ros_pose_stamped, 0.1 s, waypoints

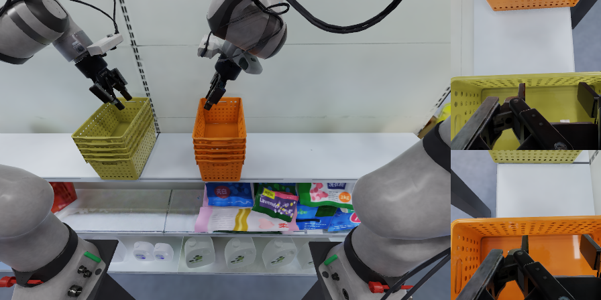R 429 24 263, -1 50 -86, 100 0 -1, 62. L 425 301 267, -4 -44 -90, -100 2 4, 62. Camera -205 -51 628, 74 2 -67, 2 -100 -2
right_pose: {position: {x: 0.4290, y: 0.0239, z: 0.2635}, orientation: {x: -0.684, y: -0.681, z: -0.181, w: 0.188}}
right_gripper: {position: 0.0620}
left_pose: {position: {x: 0.4249, y: 0.3008, z: 0.2667}, orientation: {x: 0.686, y: -0.692, z: 0.145, w: 0.172}}
left_gripper: {position: 0.0616}

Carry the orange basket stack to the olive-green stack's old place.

right_pose: {position: {x: 0.4202, y: -0.0724, z: 0.2639}, orientation: {x: -0.683, y: -0.684, z: -0.178, w: 0.182}}
left_pose: {position: {x: 0.4201, y: 0.2113, z: 0.2622}, orientation: {x: 0.694, y: -0.689, z: 0.147, w: 0.149}}
left_gripper: {position: 0.0621}
